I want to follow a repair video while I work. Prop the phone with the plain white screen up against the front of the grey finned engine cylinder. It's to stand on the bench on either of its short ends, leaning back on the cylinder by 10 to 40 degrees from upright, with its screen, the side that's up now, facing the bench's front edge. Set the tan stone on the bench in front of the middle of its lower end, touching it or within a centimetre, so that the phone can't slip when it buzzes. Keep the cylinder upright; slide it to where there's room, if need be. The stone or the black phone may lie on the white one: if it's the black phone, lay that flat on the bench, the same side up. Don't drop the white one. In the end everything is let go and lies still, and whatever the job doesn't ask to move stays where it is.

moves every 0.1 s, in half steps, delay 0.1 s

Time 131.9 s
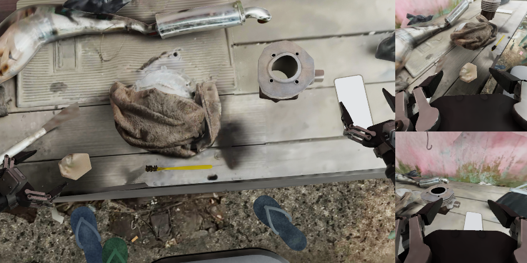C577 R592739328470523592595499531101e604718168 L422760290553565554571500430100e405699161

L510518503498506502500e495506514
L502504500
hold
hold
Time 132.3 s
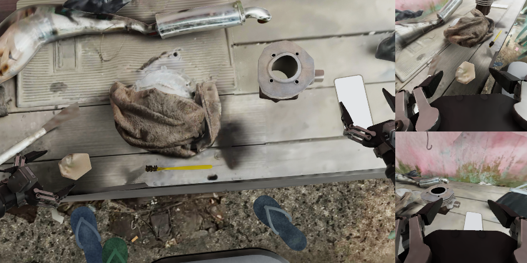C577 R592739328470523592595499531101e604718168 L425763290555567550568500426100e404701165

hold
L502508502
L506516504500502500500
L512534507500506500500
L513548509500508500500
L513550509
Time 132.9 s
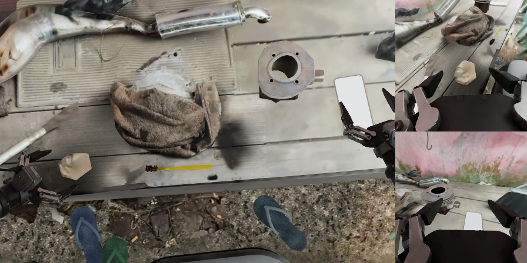C577 R592739328470523592595499531101e604718168 L426768291556567549565500424100e403702167

L511546509500504500500
L510534507
L506524504
L504514504
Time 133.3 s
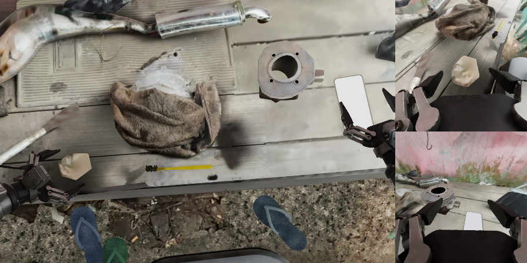C577 R592739328470523592595499531101e604718168 L428776292558567547563500423100e403704170

L504510504
L502504502500500500460
L502502500500500500460
L500500500500500500460
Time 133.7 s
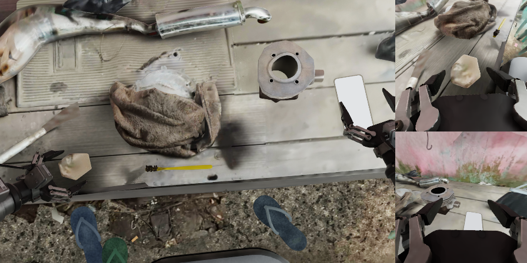C577 R592739328470523592595499531101e604718168 L429777293558567547563500423081e403705171

L500500500500500500460
L502500500500500500460
L502500500500500500460
L500500500500500500460
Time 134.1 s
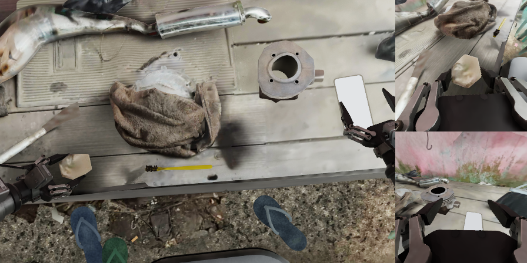C577 R592739328470523592595499531101e604718168 L429777293558567547563500423063e403705171

L500492500
L502484500
L502462502
L502444502
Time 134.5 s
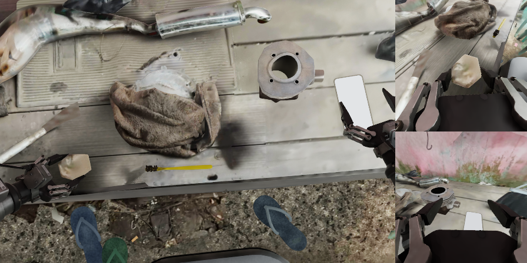C577 R592739328470523592595499531101e604718168 L428776292557567547564500423063e403704170

L502432504
L504430502
L504428502
L502428502
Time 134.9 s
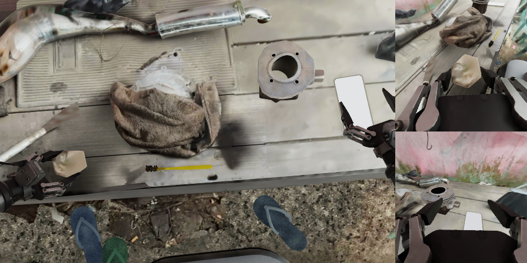C577 R592739328470523592595499531101e604718168 L428764293557567547564499423063e401701169

L502428502
L502428502
L504432502
L502436502
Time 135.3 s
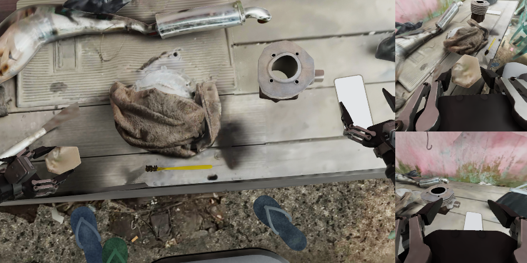C577 R592739328470523592595499531101e604718168 L428751293557567547564499423063e400698168

L502452500
L502468500e486476497
L504484500e488480497
L502494500
